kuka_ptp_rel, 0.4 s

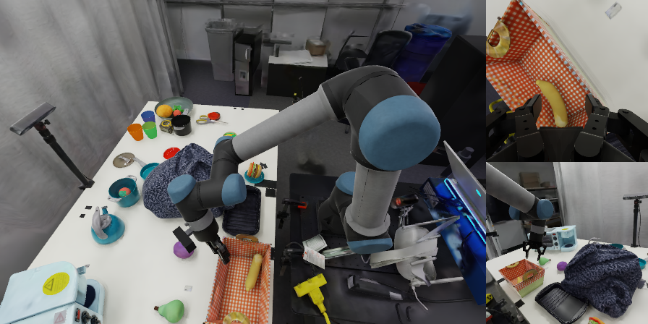R joints -174 -75 111 -108 -76 -45, 425 237 159, -33 20 -92, 69 -62 -38, 54. Camera 316 527 910, 8 -68 -73, -99 -12 0

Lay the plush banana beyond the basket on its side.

PTP_REL {A1 -1.54, A2 -0.42, A3 1.73, A4 1.90, A5 -0.22, A6 -5.65}
GRIP(52.1)
